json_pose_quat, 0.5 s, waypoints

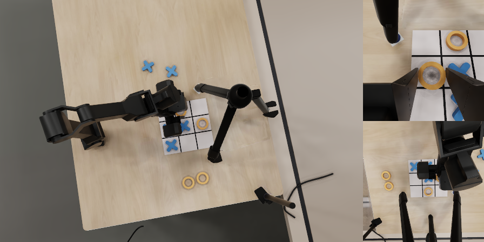R 311 51 37, 56 1 -83, 2 -100 1, 37. Camera 280 -189 1382, 2 15 -99, 99 -15 0
{"arm": {"position": [0.311, 0.051, 0.037], "rotation": [0.000, -0.955, -0.012, -0.296], "gripper": 0.037}}

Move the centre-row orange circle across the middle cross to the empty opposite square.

{"arm": {"position": [0.319, -0.048, 0.043], "rotation": [0.001, -0.955, -0.006, -0.297], "gripper": 0.025}}
